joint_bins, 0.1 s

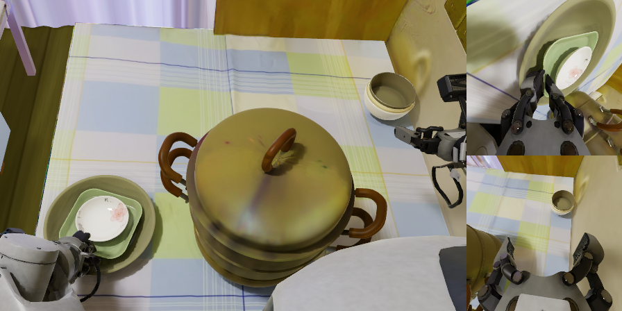R joints -88 -79 93 -127 -77 -2 64, 464 -250 227, 83 10 -55, 13 -99 1, 121. L joints 98 -91 -121 -107 45 35 -69, 317 373 25, 46 -16 -87, 82 -29 49, 1. Camera -4 200 852, 54 -12 -83, -7 -99 10

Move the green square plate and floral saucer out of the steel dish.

128 128 128 128 128 128 128 255 130 125 122 129 119 117 130 0
